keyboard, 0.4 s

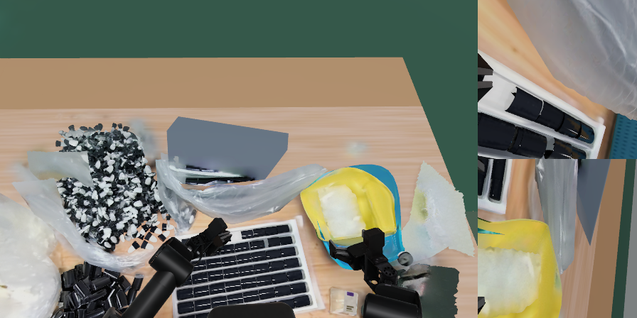R 354 998 299, -24 57 79, 96 1 29, 107. L -21 1201 355, 58 69 43, 59 0 -81, 6. Camera 1251, 2 87 50, 100 -2 0

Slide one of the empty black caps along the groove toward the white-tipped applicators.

L> a7 r10 x1
